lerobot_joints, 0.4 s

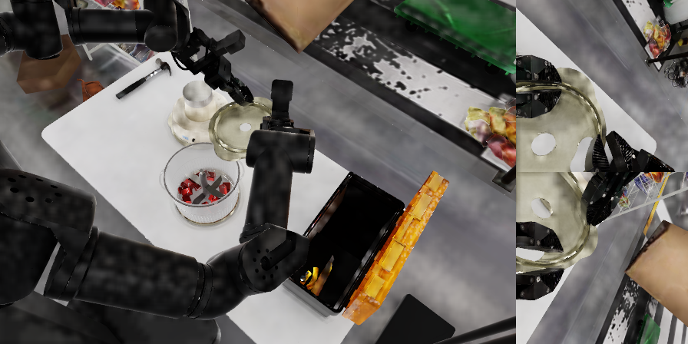R joints -45 -41 49 -88 -54 41 4, 614 -140 221, 60 47 -65, 59 -81 -4, 23. L joints -72 15 -77 -56 56 45 -15, 634 -15 206, 37 -48 -80, -78 -63 1, 8. Camera 68 -534 1024, 40 34 -85, 65 -76 0
{"right_j1.pos": -45.2, "right_j2.pos": -41.2, "right_j3.pos": 49.0, "right_j4.pos": -87.8, "right_j5.pos": -54.2, "right_j6.pos": 41.0, "right_j7.pos": 4.5, "right_grip.pos": 23, "left_j1.pos": -72.2, "left_j2.pos": 14.9, "left_j3.pos": -77.1, "left_j4.pos": -56.3, "left_j5.pos": 55.8, "left_j6.pos": 44.7, "left_j7.pos": -15.0, "left_grip.pos": 7}

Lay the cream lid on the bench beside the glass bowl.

{"right_j1.pos": -45.9, "right_j2.pos": -50.5, "right_j3.pos": 45.3, "right_j4.pos": -93.8, "right_j5.pos": -58.2, "right_j6.pos": 43.6, "right_j7.pos": 7.9, "right_grip.pos": 73, "left_j1.pos": -71.8, "left_j2.pos": 17.5, "left_j3.pos": -75.8, "left_j4.pos": -60.8, "left_j5.pos": 57.9, "left_j6.pos": 47.2, "left_j7.pos": -11.5, "left_grip.pos": 0}
